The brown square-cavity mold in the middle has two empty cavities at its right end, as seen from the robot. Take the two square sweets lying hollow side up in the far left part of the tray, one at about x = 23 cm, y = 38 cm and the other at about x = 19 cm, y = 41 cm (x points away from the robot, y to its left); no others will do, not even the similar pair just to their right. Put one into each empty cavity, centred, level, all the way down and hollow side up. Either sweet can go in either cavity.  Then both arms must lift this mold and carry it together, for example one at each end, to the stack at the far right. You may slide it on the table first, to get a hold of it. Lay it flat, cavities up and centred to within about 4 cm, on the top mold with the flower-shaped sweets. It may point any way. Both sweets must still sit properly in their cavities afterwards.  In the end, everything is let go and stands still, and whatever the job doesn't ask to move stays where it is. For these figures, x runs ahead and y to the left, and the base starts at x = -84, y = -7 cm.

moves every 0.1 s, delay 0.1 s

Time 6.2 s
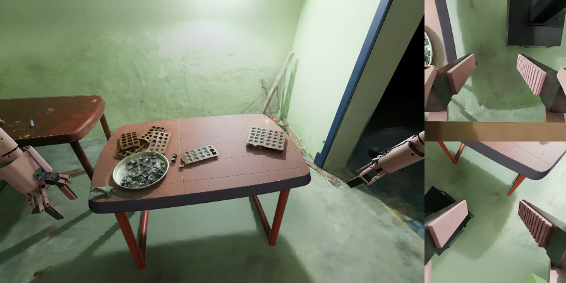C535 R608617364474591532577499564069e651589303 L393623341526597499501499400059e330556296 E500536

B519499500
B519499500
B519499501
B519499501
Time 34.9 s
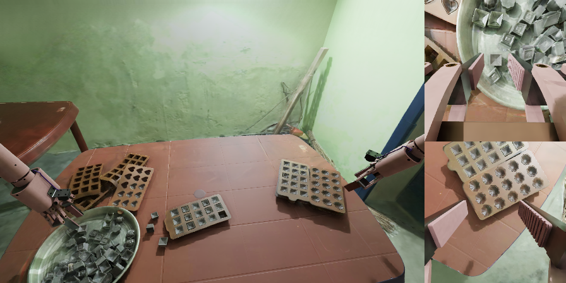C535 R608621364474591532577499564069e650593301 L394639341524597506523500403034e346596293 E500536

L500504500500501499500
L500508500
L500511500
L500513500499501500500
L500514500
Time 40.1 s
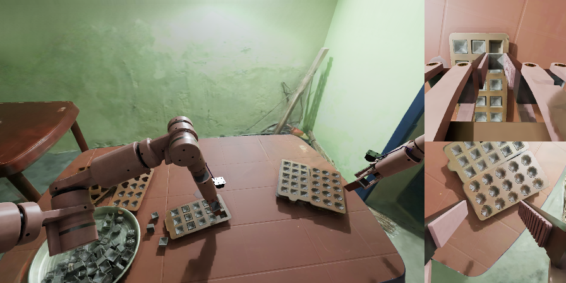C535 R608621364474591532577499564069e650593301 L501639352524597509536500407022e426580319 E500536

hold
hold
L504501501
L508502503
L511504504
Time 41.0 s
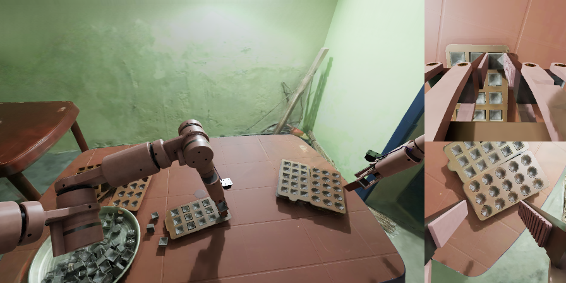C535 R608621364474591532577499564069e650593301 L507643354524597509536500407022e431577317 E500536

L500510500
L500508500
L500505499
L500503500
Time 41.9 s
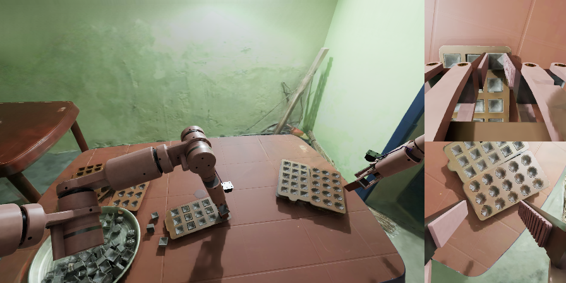C535 R608621364474591532577499564069e650593301 L507646354524597509536500407022e432578317 E500536

L500500500500501500514
L500500500500500501510
hold
R494501500499497500500 L500495500
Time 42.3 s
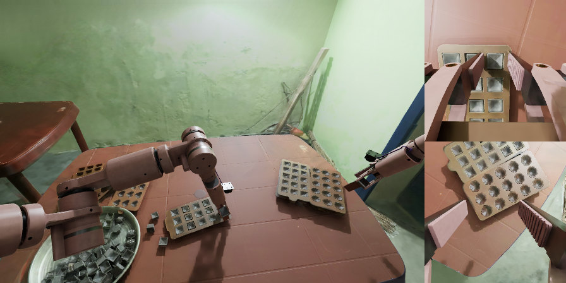C535 R608621364474591532577499564069e650593302 L507647354523597509536500407034e432578316 E500536

R488501501499494500500 L500492500
R479502502500491500500 L500486500
R472503502500489500500 L499482500
R464504503500486500500 L495479499
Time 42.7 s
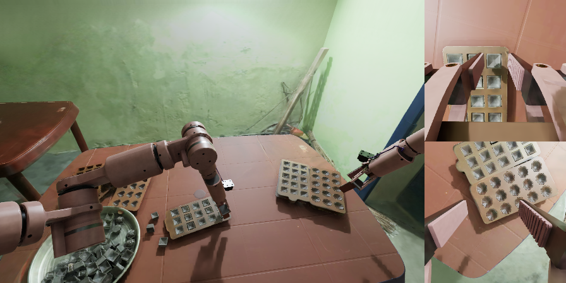C535 R602622364472592528570500572069e647592304 L507642354523597509535500406034e432576317 E500536

R457505504500482500500 L490476498
R450506504500479501500 L478483496
R444506504500477501500 L468490495
R439506504500476500500 L460497493
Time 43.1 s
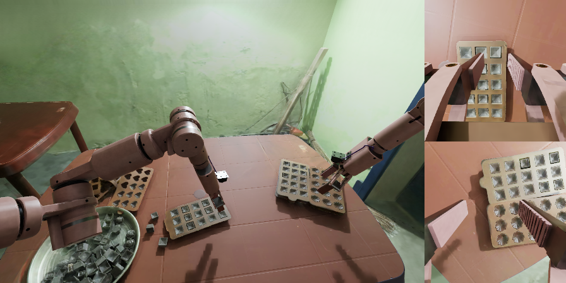C535 R582624366464592518546500589069e637591311 L500633353524597510535501406034e427576320 E500536

R437506504500475500500 L455502492
R438506504500475500500 L454505491
R438506504500475500500 L452505491
R437505505500475501500 L455503491
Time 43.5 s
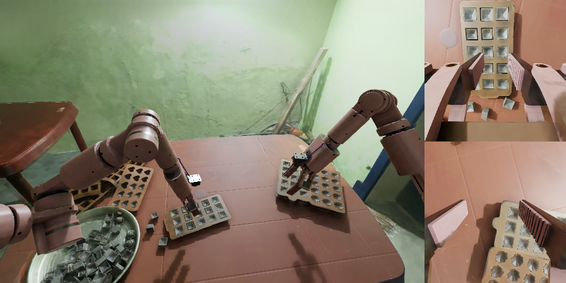C535 R556627368461592504509500600069e619586321 L481633349523597510535501406034e411586321 E500536

R437506504499475501500 L456503492
R447507502499475500500 L461504493
R457506500500476500500 L465505493
R466515499500487500500 L473509495
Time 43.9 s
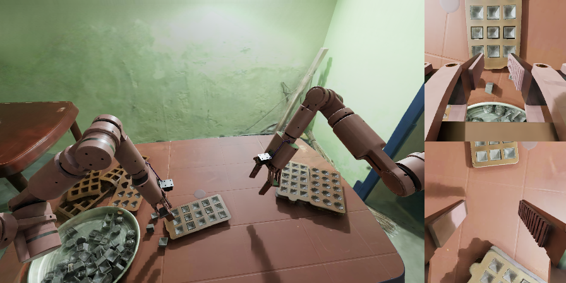C535 R532631369461592488471500596069e597575327 L463634345523597510535501406034e397593319 E500536

R471524498 L479513496
R481527497 L486515497
R489524496 L492516498
R495517497 L496512499
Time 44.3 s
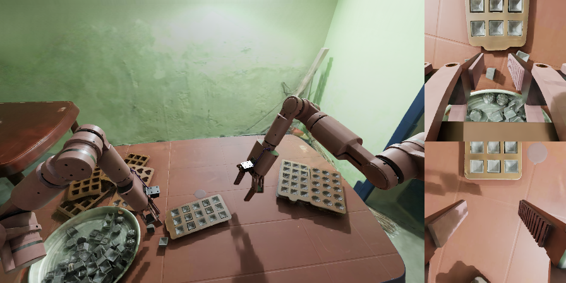C535 R522640369463592486464500593069e585570326 L455639343523597509536500407034e389597316 E500536

R497511498 L499509500
R498506499 L500505501
hold
hold
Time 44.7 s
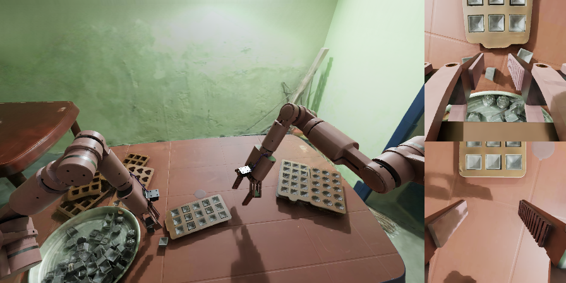C535 R520644368463592485464500593069e584572325 L455642343524597509536500407034e388599315 E500536

hold
hold
hold
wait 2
L500504500500501500486
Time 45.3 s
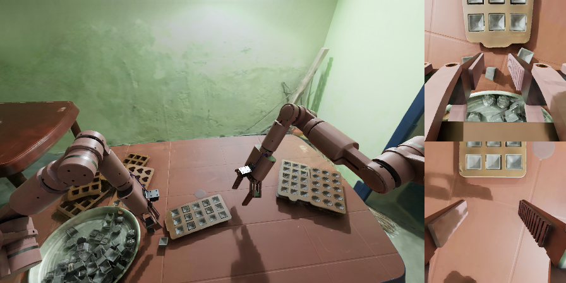C535 R520644368463592485464500593069e584572325 L455642343523597509536500407034e388599315 E500536

L501508500500501500486
L501513500500500500491
L501516500
L505517501
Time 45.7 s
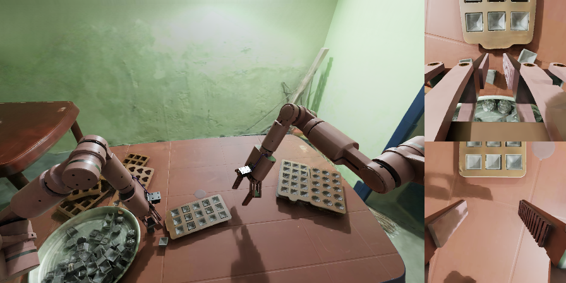C535 R520644368463592485464500593069e584572325 L455646343524597510535501406021e388600313 E500536

L509516503
L512508504
L515502505
L514500506
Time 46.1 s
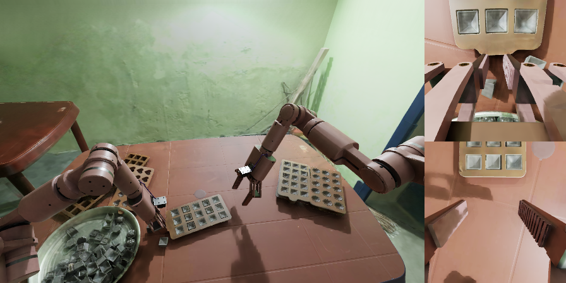C535 R520644368463592485464500593069e584572325 L459651345523597509535500406021e390602312 E500536

L512500505
L508500503
L506500502
L503500501
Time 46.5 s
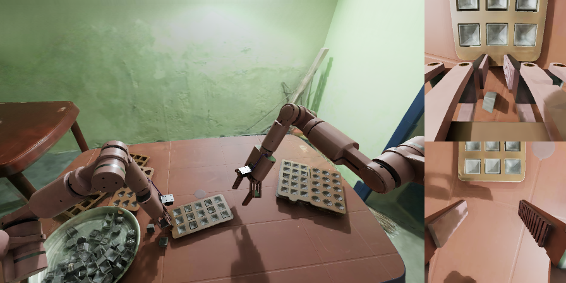C535 R520644368463592485464500593069e584572325 L463651346523597509535500406021e393600314 E500536

hold
hold
hold
R499504499 L502501500501500497540
R497507499 L503501501501500495540
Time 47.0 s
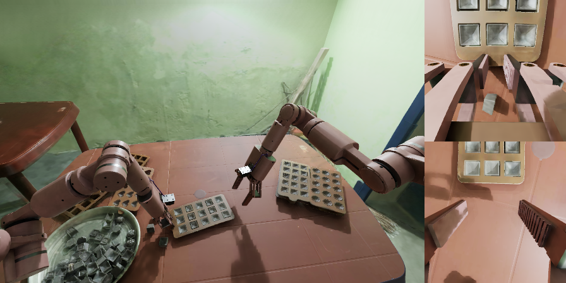C535 R520644368463592485464500593069e584572325 L464651347524597509535500406026e394600314 E500536

R496510497500501500500 L503502501501501495537
R495512496 L504502502502501494518
R494513496 L503503501502500494507
R493513495 L502504500502500494500
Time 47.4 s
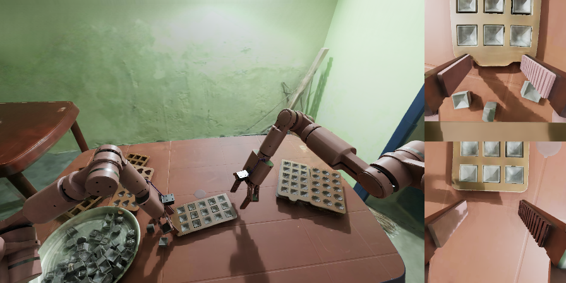C535 R518648367462592486465500594069e584574324 L467651348533594512534500406068e390603311 E500536

R493511496 L502504500502500495500
R493508497 L501504500501500496500
R494504497 L501503500500500496500
R495502498 L501503500500499497500
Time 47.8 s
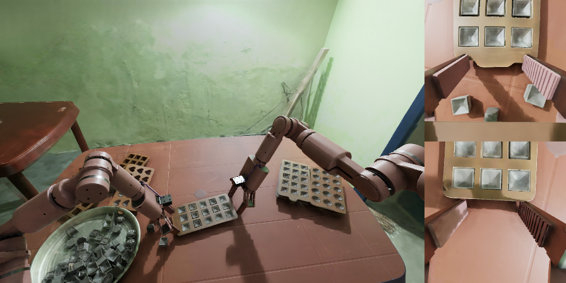C535 R516653366463592486465500594069e582575323 L467651348540590515533500406071e386606308 E500536

R497501499 L500502500
L500502499
L500500500 B500500500
hold
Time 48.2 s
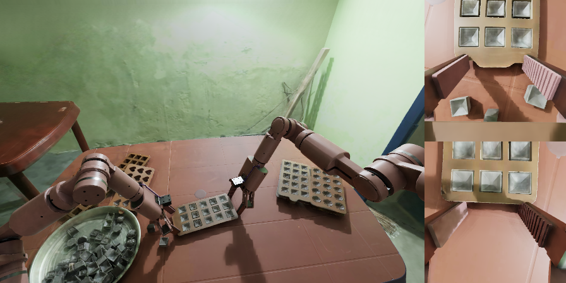C535 R515653366463592486465501594069e581575323 L468651348542590515533500406072e385607306 E500536

L500500499
L499500499
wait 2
L499500500500501500500
L498500500
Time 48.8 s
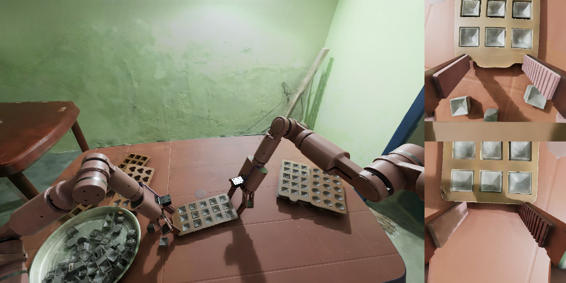C535 R515653366463592486465500594069e581575323 L468651348542590515534500406071e385607306 E500536

L498500500501502500500
L497500500
L497500500500501501500
L497500501500502501500
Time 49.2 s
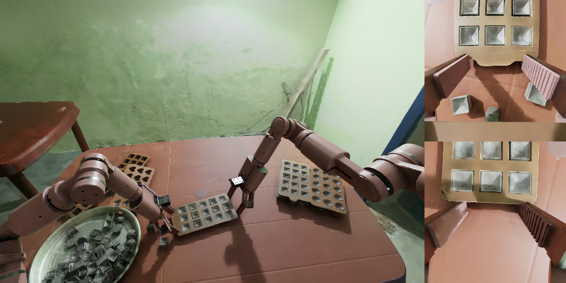C535 R515653366463592486465500594069e581575323 L467652348542590514532500405070e384607306 E500536

L498500501
L499501501
L500502500
L500503500
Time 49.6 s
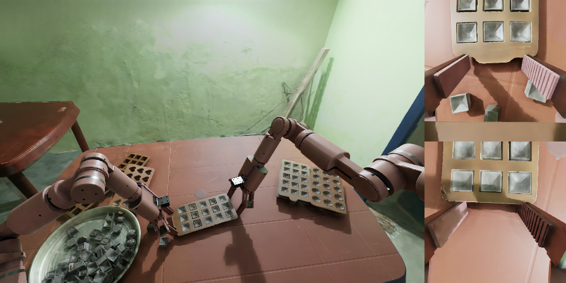C535 R515653366463592486465500594069e581575323 L466652348541590513531500405070e383607307 E500536

L500503501
L499502501
L499502500
L501502500
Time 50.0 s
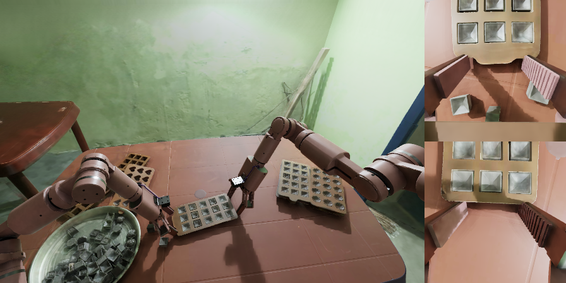C535 R515653366463592486465500594069e581575323 L466652348542590514531500405070e383607307 E500536

L502501501
L502500501
L502500501
hold
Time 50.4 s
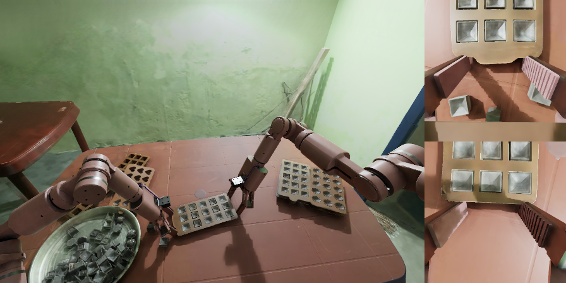C535 R515653366463592486465500594069e581575323 L467653348541590513531500405070e384607306 E500536

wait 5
L502500500
R499500500 L503500501
L503500501
R499500499 L502501501
